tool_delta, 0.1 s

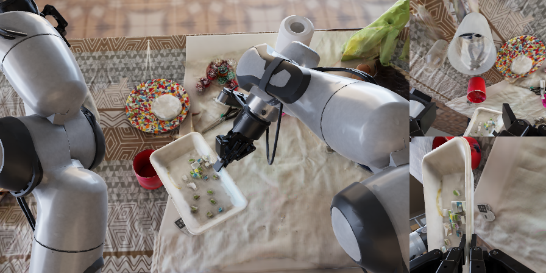R 38 941 398, -52 70 -49, 71 67 20, 8. L -365 788 614, 36 88 -30, 65 -1 76, 88. Camera 1112, 0 89 45, 100 0 0

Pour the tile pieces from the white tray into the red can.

R487494513492504513492 L500500500500500500499
